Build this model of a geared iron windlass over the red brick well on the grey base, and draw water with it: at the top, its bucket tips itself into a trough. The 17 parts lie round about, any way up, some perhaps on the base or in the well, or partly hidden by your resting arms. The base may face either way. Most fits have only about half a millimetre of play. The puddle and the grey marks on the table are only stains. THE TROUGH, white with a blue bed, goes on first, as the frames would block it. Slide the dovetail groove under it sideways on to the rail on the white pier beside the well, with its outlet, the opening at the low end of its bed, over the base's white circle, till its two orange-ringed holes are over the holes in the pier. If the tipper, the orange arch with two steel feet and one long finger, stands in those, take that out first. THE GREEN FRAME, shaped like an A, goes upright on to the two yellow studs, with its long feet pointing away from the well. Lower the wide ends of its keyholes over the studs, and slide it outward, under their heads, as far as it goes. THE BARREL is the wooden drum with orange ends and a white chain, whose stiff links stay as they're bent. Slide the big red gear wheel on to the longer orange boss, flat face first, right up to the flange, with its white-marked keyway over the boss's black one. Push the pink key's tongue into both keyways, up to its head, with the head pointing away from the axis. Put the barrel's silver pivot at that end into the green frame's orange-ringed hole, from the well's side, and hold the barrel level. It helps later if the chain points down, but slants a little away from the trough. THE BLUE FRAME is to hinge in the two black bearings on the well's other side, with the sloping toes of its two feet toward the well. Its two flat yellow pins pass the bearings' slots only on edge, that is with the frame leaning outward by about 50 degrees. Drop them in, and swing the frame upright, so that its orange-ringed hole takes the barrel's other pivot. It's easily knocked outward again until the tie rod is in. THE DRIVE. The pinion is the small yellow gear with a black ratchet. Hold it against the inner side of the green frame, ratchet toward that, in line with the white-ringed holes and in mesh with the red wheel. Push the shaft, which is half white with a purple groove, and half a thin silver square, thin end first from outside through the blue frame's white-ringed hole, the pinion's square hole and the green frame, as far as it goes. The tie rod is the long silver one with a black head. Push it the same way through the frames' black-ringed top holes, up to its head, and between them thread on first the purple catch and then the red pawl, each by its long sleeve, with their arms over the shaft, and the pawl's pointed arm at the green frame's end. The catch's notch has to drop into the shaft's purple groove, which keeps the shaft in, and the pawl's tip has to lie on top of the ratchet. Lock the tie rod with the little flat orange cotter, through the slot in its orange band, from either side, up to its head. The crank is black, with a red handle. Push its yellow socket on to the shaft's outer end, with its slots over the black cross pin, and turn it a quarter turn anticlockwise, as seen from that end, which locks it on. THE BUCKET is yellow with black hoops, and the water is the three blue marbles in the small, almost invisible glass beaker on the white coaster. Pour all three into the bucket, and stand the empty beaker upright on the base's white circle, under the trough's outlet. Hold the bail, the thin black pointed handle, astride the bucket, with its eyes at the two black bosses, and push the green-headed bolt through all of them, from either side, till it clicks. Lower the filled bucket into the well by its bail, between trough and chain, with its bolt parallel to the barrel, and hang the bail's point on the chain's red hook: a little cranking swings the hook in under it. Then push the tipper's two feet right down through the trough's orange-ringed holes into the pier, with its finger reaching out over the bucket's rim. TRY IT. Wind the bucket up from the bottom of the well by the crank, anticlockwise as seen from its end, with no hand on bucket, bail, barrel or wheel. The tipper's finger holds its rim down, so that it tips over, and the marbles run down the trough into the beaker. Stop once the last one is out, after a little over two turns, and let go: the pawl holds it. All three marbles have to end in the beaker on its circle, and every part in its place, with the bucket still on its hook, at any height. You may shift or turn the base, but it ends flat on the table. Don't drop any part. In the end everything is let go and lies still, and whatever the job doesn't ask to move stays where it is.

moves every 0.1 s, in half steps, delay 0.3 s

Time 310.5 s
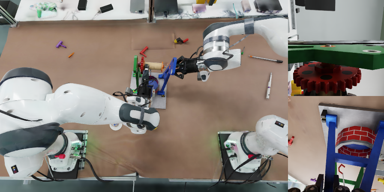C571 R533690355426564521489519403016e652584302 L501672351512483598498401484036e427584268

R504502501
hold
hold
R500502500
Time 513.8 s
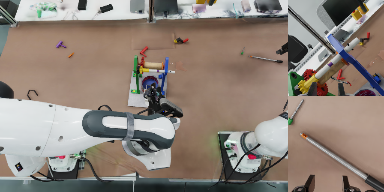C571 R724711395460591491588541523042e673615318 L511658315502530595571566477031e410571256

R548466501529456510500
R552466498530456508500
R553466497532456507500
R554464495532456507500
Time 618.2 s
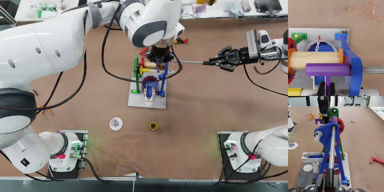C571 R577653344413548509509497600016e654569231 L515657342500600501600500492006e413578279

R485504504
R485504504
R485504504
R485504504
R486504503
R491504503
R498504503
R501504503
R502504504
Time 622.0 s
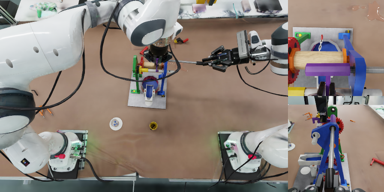C571 R570655345414549510510497599016e653568235 L513657342498600500600502493006e413578279

R461488500 L518504498
R461488500 L518504498
R461488500 L518504498
R461488500 L517504497
R461488500 L517504497
R461488500 L517504497
R461486500 L517504497
R460486499 L516504498
R460486499 L516504498
R460486499 L516504498
R460486499 L516504498
R460486499 L514504497
R460486499 L514504497
R460486499 L514504497
R460486499 L514504497
R460486499 L513504499
R460486499 L513504499
R460486499 L513504499
R460486499 L511504498
R460486499 L511504498
R460486499 L511504498
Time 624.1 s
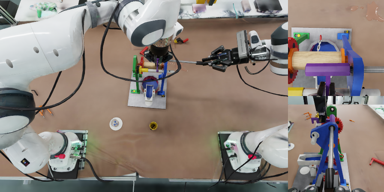C571 R570656345414550510510497599016e653568235 L514657342499600501600501493006e413578279

R460486499 L511504498
R460486499 L511502498
R460488499 L511502498
R461488498 L511502498
R461486498 L511502498
R461486498 L511502498
R461486498 L511502498
R461486498 L511502498
R461488498 L508502498
R461488498 L508502498
R461488498 L508502498
R461488498 L508502498
R461488498 L508502498
R461488498 L508502498
R461488498 L508502498
R461488498 L508502498
R500500500500500500490 L508502498
L508502498
L508502498
L506502499
L506502499
L506502499
L506502499
L506502499
L506502499
L506502499
L504502498e503504502
L501500498e502502501
L500500500e500500500
Le500500500
hold
hold
hold
hold
Re500500500
R500500500e500500500
Re500500500
Re500500500
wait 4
R500498500
R500496500
R499494497
R499494497499498502490
R499492497
R499490497501496503490
R501488496
R499486494501494503490
R499486494501494503490
R499486494
R499488494
R499488494
R501490496
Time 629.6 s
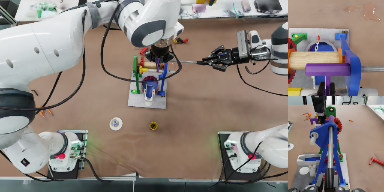C571 R570655346414549511511497599016e653568235 L515657342500600501600500492006e413578279

R502492497 L496500502
R502494497 L493500503
R502494497 L494500501
R502496497 L494500501
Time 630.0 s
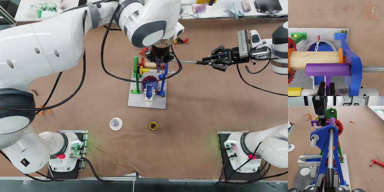C571 R570655346413549510510498599016e653568235 L515657342501600501600499492006e413578279

R504496498 L494500501
R504496498 L494500501
R504496498 L494500501
R504496498 L494500501
R504496498 L494500501
R504496498 L494500501
R504498498 L494500501
R504500498 L494500501
R504500498 L494498501
R504500498 L494500501
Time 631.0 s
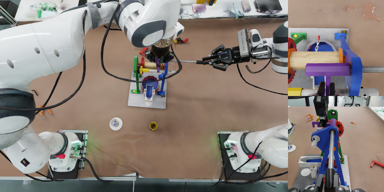C571 R570654346413548509509498600016e653568236 L515657342501600501600499492006e413578279

R504500498 L494500501
L494498501
L494498501
L494498501
L494498501
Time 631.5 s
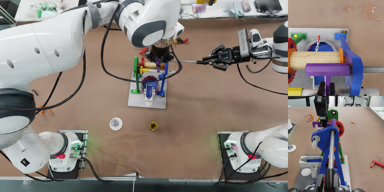C571 R570654345413548508508498600016e653568236 L515657342501600501600499492006e413578279

L494498501
L494498501
L494498501
L494498501
L497498501
L497498501
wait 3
R498500499
R496500499
R494500498
R491500499
R488500499
R488500499
R486500500
R483500501
R481500499
R480500501
R480500501
R480500501
R480500501
R480500501
R482500502
R486500503
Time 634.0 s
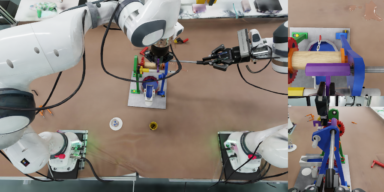C571 R570654345413549508508497600016e653568236 L514657342500600501600500492006e413578279

R492500504
R497500505
R498502503
R498502503
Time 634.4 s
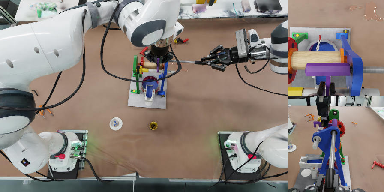C571 R568654345413549508508497600016e653567236 L514657342500600501600500492006e413578279

R498502503
R498502503
R498502503
R498502503
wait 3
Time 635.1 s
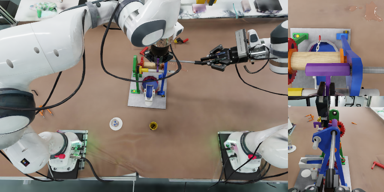C571 R567654345413548508508497600016e653567236 L514657342500600501600501492006e413578279

R502500504
R499498504
R497498505
R495498504
R492498504
R491498506
R489498505
R488498507
R487498506
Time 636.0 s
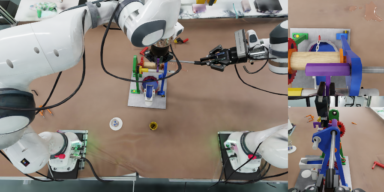C571 R567654345413548508508498600016e652567236 L514657342500600501600500492006e413578279

R485498504
R483496503 L504500498
R483496503 L504502498
R484496502 L505502496
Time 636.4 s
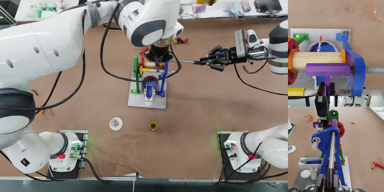C571 R567654345413548509509498600016e652567237 L514657343500600501600500492006e413578279

R486496503 L505502496
R487496501 L505502496
R487496501 L505502496
R489496502 L504502498
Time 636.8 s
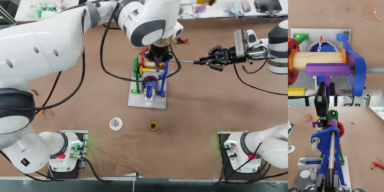C571 R566654346413548509509497600016e652567237 L514657343500600501600501492006e413578279

R493496503
R498496503 L494502501
R499498504 L493502503
R499498504 L493502503
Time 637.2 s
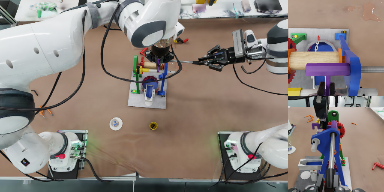C571 R565654345413548509508498600016e652567237 L515657342501600501600499491006e413578279

R501498503 L493502503
R501498503 L493502503
R501498503 L493502503
R502498504 L493502503
R502498504 L494502501
R502498504 L494502501
R503498502 L494502501
L496502499
L496502499
L497502501502500501494
L498504499506500502494
L500504500509500501494
L501506498512500501494
L503506499514500500494
L503506499516502501494
L503506499517502499494
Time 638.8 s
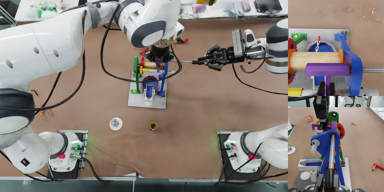C571 R564654346413548508508498600016e652567238 L515657342501600502600499492006e412578279

L503506499517502499494
L500506500517502499494
L500506500517500499494
L500506500519500501494
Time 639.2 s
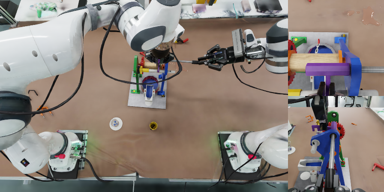C571 R564654346413548509508497600016e652567238 L515657342501600507600499492006e412577277

L498506499519500501494
L498506499519500501494
L498506499517502499494
L497506501516502501494
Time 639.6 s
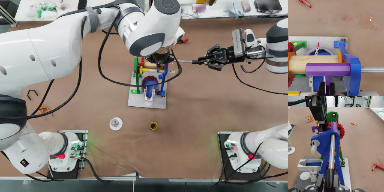C571 R564654346413548509508497600016e652567238 L516658342502599513600499492006e411575275

L497506501516502501494
L497506501516502501494
L497506501519502501494
L496506499519502501494
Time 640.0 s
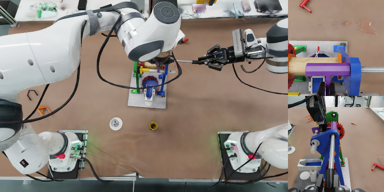C571 R564654346413548509508497600016e652567238 L516658342502598519600499492006e410574273

L496506499519502501494
L496506499517502499494
L494506501516502501494
L494506501516500501494
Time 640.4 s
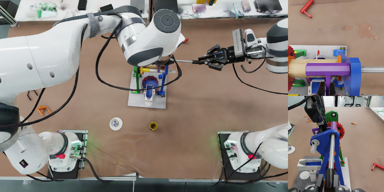C571 R565654346413548509508497600016e652567238 L516658343503597524600499492006e409573272

L494506501516500501494
L494504501513502502494
L494504501512502501494
L493504500509502501494
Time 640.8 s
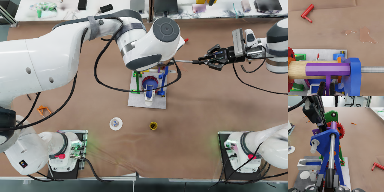C571 R565654346413548509508497600016e652567238 L516659343503595531600499492006e408573270

L493502500506502502494
L493502500506500502494
L494502501506500502494
L494502501506500502494
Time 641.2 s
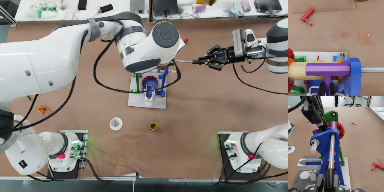C571 R565654346413549509508497600016e652567238 L516659343504594533600499492006e408572269

L494502501506502502494
L494502501506502502494
L494502501506502502494
L494502501506502502494
L494502501506502502494
L493502500
L493502500
L494502498
L494502501
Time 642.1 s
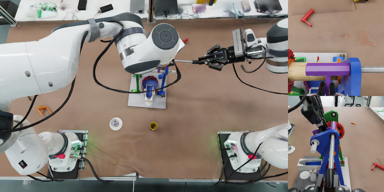C571 R565654346413548509508497600016e652567238 L516659343504594535600499492006e407572269

L494502501
L494500501
L494500501
L494500501
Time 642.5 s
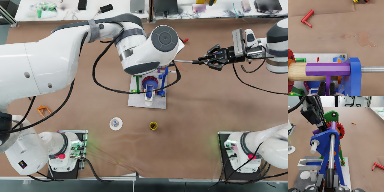C571 R565654346413548508508497600016e652567238 L516659343504593536600499491006e407572268

L494500501
L494500501
L494500501
L494500501
L496500499501498503516
L496500499499498502516
L497500501499498502516
L497502498499500502506
L500504493
L501506491
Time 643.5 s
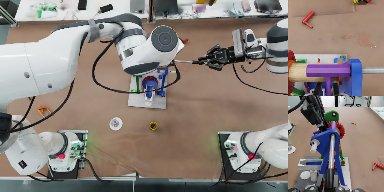C571 R565654346413548508508498600016e652567238 L516659343504593536600499491016e407572268

L502506489
L502506489
L502504489
L503504492
L502504494
L501504496
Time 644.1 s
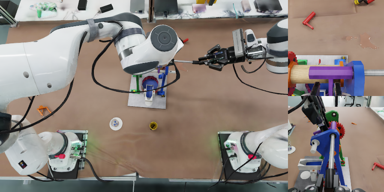C571 R565654346413548509508498600016e652567237 L515659344504593537600499492022e407572268

L501504496
L501504496
L501502496
L501502496
L501502496
L502502497
L502502497
L502502497
L502502497
L502502497
L502502497
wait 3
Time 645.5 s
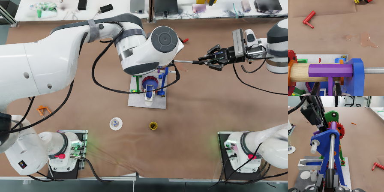C571 R565654346413548509508497600016e652567237 L515659343503593536600500491022e407572268

hold
L502482494
L502462487
L500444478
L499430473
L498424470
L498424470
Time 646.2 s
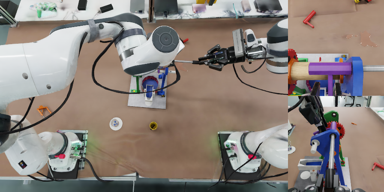C571 R565654346413548509508497600016e652567237 L515658342503593537600500491022e406571268

L490426493494506498500
L481428518493514500500
L475460548490520501500
L469490571490522501500
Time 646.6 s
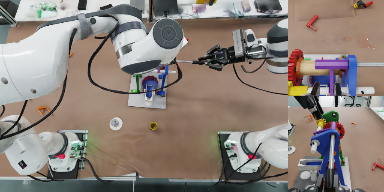C571 R565654346413548509508497600016e652567237 L515647339502592538600501492022e404570265

L469518583490522501500
L483524565491518499500
L492536562492518497500
L495546562491520496500
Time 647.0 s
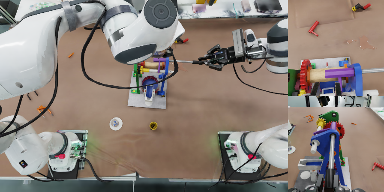C571 R565654346413548509508497600016e652567237 L510640346503593536599503484022e402569265

L494552570491522496500
L495542557493518496500
L495546562493516496517
L495548562493518496517
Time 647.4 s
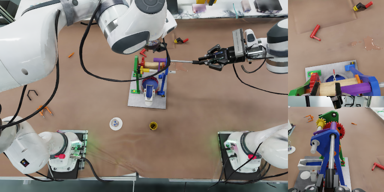C571 R565654346413548509508497600016e652567237 L506643354504594534597505477022e402570268

L493554568493520496515
L497544558494516494500
L497548563494516494500
L497552565494516494500
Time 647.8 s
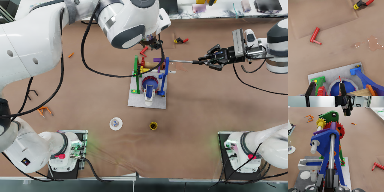C571 R565654346413548509508497600016e652567237 L502651365505595532594505468037e403571273

L495556572493518496500
L500546560494514494500
L503548564494514494500
L505552568494516494500
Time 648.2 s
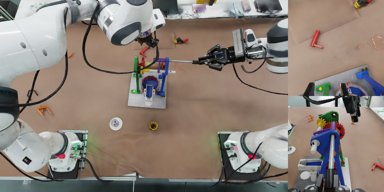C571 R565654346413548509508497600016e652567237 L499658373507595530592506461038e404574277

L502558576494518494500
L504548565496514495500
L502552569497514493500
L504554570497514493500
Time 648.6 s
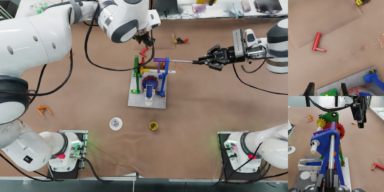C571 R565654346413548509508497600016e652567237 L496666381508596527589506454038e406577283

L502560576496516495500
L504550563497512493500
L506554567496512492500
L506560567496514492500
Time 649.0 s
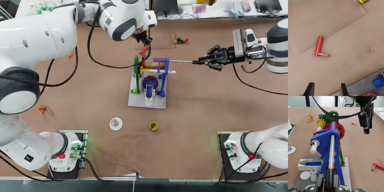C571 R565654346413548509508497600016e652567237 L494674389509596526586506449038e407581289

L504566573497516493500
L507554562497512493500
L509560562497510493500
L509566562497512493500
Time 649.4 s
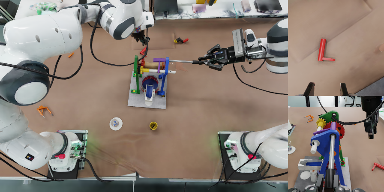C571 R565654346413548509508497600016e652567237 L491682397509597524582506443038e409586296

L509574566497512493500
L510560557498510492500
L512564554498508492500
L514562548498508492500
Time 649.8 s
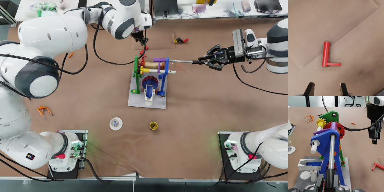C571 R565654346413548509508497600016e652567237 L489691404509597522579506439038e410592302

L514558543498508492500
L515552539498506492500
L517546533498504492500
L517538528500504493500
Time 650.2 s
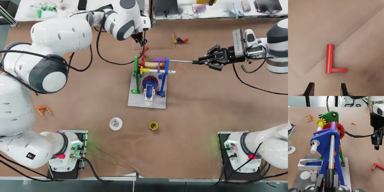C571 R565654346413548509508497600016e652567237 L489701410510597520577506436038e412599307

L518532524501502491500
L517526521501502491500
L515524520500502493500
L514522519500502493500
